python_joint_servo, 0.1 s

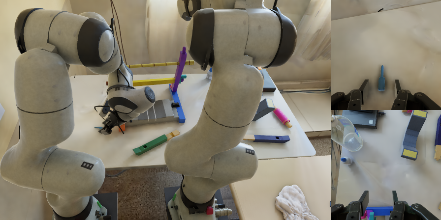R joints -12 3 2 -111 -15 115 82, 562 -368 321, -2 -25 -97, -100 -6 3, 43. L joints -16 20 -9 -144 68 134 -159, 399 148 15, 20 61 -77, 96 -29 1, 48. Camera -317 -1 922, 66 -13 -74, -12 -99 7
right.servo_j([-0.214, 0.050, 0.027, -1.941, -0.262, 2.005, 1.436])
right.gripper.move(0.043)
left.servo_j([-0.283, 0.357, -0.163, -2.506, 1.178, 2.331, -2.781])
left.gripper.move(0.048)

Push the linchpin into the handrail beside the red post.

left.servo_j([-0.282, 0.339, -0.164, -2.518, 1.176, 2.330, -2.778])
